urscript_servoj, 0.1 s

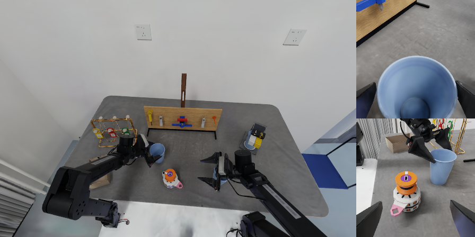R joints 18 55 28 -9 -57 -33, 196 -89 178, 15 92 -35, 99 -16 0, 77. L joints -7 80 33 7 41 29, 319 145 106, 47 -72 -51, -83 -56 3, 90. Camera -101 2 845, 67 4 -75, 7 -100 1
servoj([0.3154, 0.9602, 0.4972, -0.1658, -0.9874, -0.5820]) # right
rq_move(39) # right
servoj([-0.1176, 1.4001, 0.5722, 0.1279, 0.7181, 0.5030]) # left
rq_move(1) # left

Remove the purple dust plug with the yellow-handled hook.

rq_move(42) # right
servoj([-0.0047, 1.2735, 0.5897, -0.0938, 0.7958, 0.6134]) # left
rq_move(0) # left
